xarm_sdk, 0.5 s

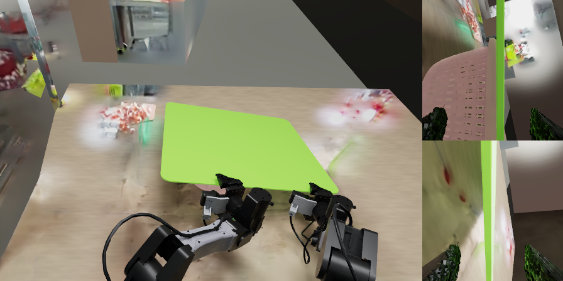R 514 -394 135, 98 3 -20, 20 -19 96, 51. L 491 -76 194, 88 46 -9, 21 -22 95, 65. Camera -156 -4 906, 77 -6 -64, -4 -100 4
right.set_servo_cartesian([514.3, -393.8, 135.1, 101.8, -11.2, 89.4])
right.set_gripper_position(459)
left.set_servo_cartesian([490.8, -76.3, 194.2, 95.5, -17.1, 116.0])
left.set_gripper_position(587)

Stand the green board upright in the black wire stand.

right.set_servo_cartesian([541.1, -389.4, 128.1, 102.2, -11.6, 88.3])
right.set_gripper_position(467)
left.set_servo_cartesian([524.8, -76.9, 195.3, 95.7, -15.6, 113.0])
left.set_gripper_position(597)
